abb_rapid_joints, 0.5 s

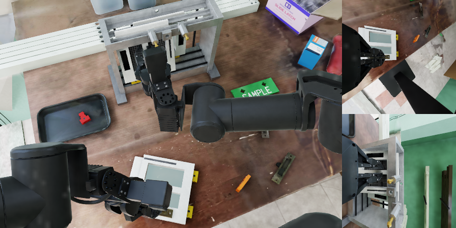R joints -65 -28 91 -89 -77 -10 -65, 658 -57 174, 97 -3 -25, -4 -100 0, 16. L joints -113 43 -134 -132 44 24 -32, 255 54 86, -23 -38 -89, -86 51 0, 5. Camera 155 50 783, 42 -15 -89, -34 -94 0
T_ROB_R: MoveAbsJ [-64.7,-27.7,91.2,-88.7,-76.6,-9.7,-64.8], vmax, fine, tool0;
T_ROB_R: g_MoveTo 16.1;
T_ROB_L: MoveAbsJ [-113.3,43.1,-134.3,-131.6,44.3,23.5,-32.1], vmax, fine, tool0;
T_ROB_L: g_MoveTo 5.1;

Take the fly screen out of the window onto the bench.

T_ROB_R: MoveAbsJ [-65.3,-28.6,90.3,-91.2,-81.2,-6.1,-65.6], vmax, fine, tool0;
T_ROB_R: g_MoveTo 0.0;
T_ROB_L: MoveAbsJ [-113.3,43.1,-134.2,-131.6,44.3,23.6,-32.2], vmax, fine, tool0;
T_ROB_L: g_MoveTo 4.6;
